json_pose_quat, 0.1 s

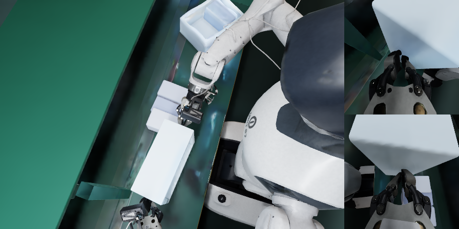R 311 4 222, 10 82 -56, 100 -8 6, 0. L 342 289 225, 33 -75 -58, -83 -52 19, 0. Camera 285 204 1091, 8 -26 -96, -95 -30 0
{"right": {"position": [0.311, 0.004, 0.222], "rotation": [0.299, -0.637, -0.611, -0.364], "gripper": 0.000}, "left": {"position": [0.342, 0.289, 0.225], "rotation": [0.295, 0.796, -0.394, 0.351], "gripper": 0.000}}

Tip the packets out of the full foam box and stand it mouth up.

{"right": {"position": [0.303, 0.039, 0.217], "rotation": [0.334, -0.676, -0.574, -0.320]}, "left": {"position": [0.331, 0.317, 0.215], "rotation": [0.321, 0.833, -0.334, 0.304], "gripper": 0.001}}
